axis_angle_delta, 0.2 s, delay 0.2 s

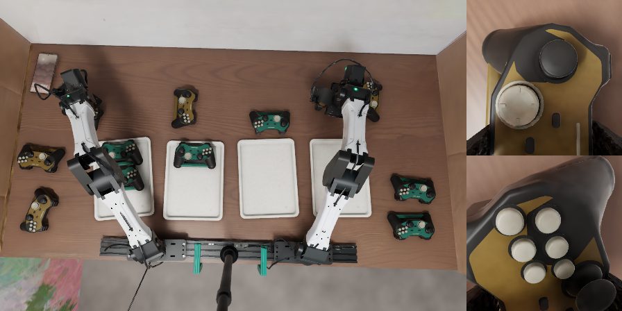R 547 -369 46, 28 -6 -96, 94 -19 28, 65. L 490 548 49, 14 45 -88, 86 -50 -12, 63. Camera 142 8 1147, 17 -1 -99, 2 -100 1

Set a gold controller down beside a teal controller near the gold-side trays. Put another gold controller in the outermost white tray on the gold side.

right position: -1.9 0.2 8.1; rotation: 0.27 -0.30 -0.92 11.8; gripper: 2.5
left position: -1.4 -3.0 8.5; rotation: 0.27 -0.77 -0.58 3.8; gripper: 2.1
